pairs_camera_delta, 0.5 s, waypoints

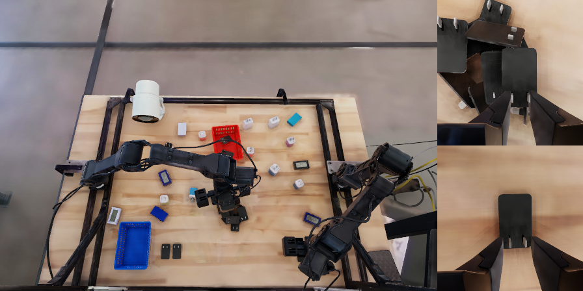R 293 358 948, -8 46 88, -100 -4 -7, 22. L 16 210 993, 5 69 72, -96 22 -15, 14. Camera 1041, 1 -41 -91

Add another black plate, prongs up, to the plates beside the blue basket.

R: position x=+1 y=-18 z=-37 rotation rx=-0.5 ry=+0.1 rz=+0.0 grip=-1 | L: position x=+0 y=-23 z=-38 rotation rx=+0.0 ry=+0.7 rz=+0.2 grip=-7
